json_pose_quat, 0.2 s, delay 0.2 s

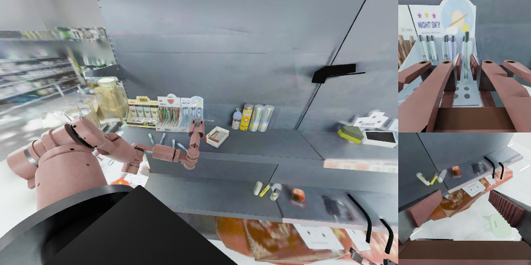R 566 -443 -216, 72 3 -69, 1 -100 -3, 81. L 692 481 88, 86 51 0, 51 -86 -1, 15. Base. Head 34 34. Camera 48 29 529, 67 47 -58, 57 -82 0
{"right": {"position": [0.566, -0.443, -0.216], "rotation": [0.014, -0.920, -0.001, -0.391], "gripper": 0.081}, "left": {"position": [0.692, 0.481, 0.088], "rotation": [0.191, -0.682, -0.183, -0.682], "gripper": 0.015}, "base": [0.000, 0.000, 0.000], "head": [0.599, 0.599]}

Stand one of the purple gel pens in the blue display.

{"left": {"position": [0.664, 0.470, 0.089], "rotation": [0.185, -0.694, -0.189, -0.670], "gripper": 0.019}, "head": [0.598, 0.599]}
